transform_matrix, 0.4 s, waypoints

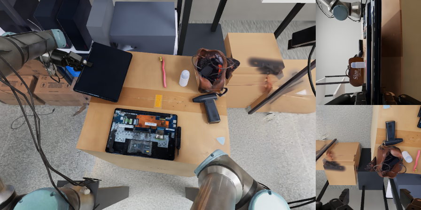R 377 -365 445, 50 -2 -86, 1 100 -1, 88. L 590 325 66, -17 -96 -20, 3 20 -98, 23. Camera 73 -8 769, 41 0 -91, 1 -100 0
right matrix: -0.865 0.009 0.502 0.377 0.000 1.000 -0.017 -0.365 -0.503 -0.015 -0.864 0.445; gripper: 0.088
left matrix: -0.985 0.033 -0.172 0.590 0.175 0.199 -0.964 0.325 0.002 -0.979 -0.202 0.066; gripper: 0.023

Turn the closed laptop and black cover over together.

left matrix: -0.987 0.110 -0.120 0.584 0.163 0.677 -0.718 0.294 0.003 -0.728 -0.686 0.182; gripper: 0.000
